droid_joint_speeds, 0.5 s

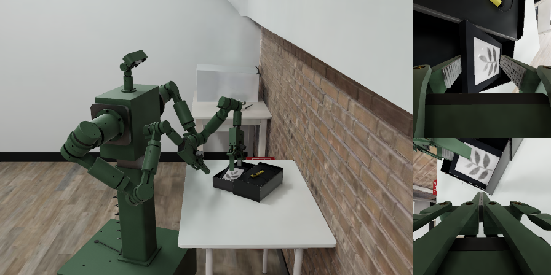R joints 138 -108 26 106 23 -101 -101, 416 49 90, 40 49 -78, 20 -87 -45, 0. L joints -122 -106 106 -105 -28 116 -24, 536 146 65, 12 -57 -82, -29 -81 52, 70. Torso joints 49. Base. Head 0 50. Camera 932 -1600 893, -28 90 -34, 95 30 0

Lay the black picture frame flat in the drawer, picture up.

[0.02, -0.13, -0.08, -0.16, -0.04, 0.01, 0.08, 1.00, 0.01, 0.02, 0.04, 0.07, 0.03, -0.03, 0.04, 0.12, 0.000, 0.000, 0.000, 0.000, 0.00, 0.00]
